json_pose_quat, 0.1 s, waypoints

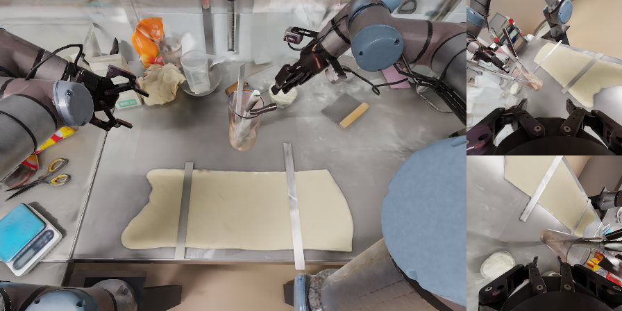R 569 -138 214, -1 51 -86, -48 75 46, 46. L 460 242 251, 5 -69 -72, -65 53 -55, 87. Camera 74 5 753, 46 -1 -89, 0 -100 1
{"right": {"position": [0.569, -0.138, 0.214], "rotation": [0.061, -0.238, 0.934, 0.260], "gripper": 0.046}, "left": {"position": [0.460, 0.242, 0.251], "rotation": [0.109, 0.328, -0.867, 0.358], "gripper": 0.087}}

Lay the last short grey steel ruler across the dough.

{"right": {"position": [0.589, -0.118, 0.314], "rotation": [0.237, -0.356, 0.858, 0.284]}, "left": {"position": [0.460, 0.243, 0.251], "rotation": [0.112, 0.326, -0.869, 0.355], "gripper": 0.088}}
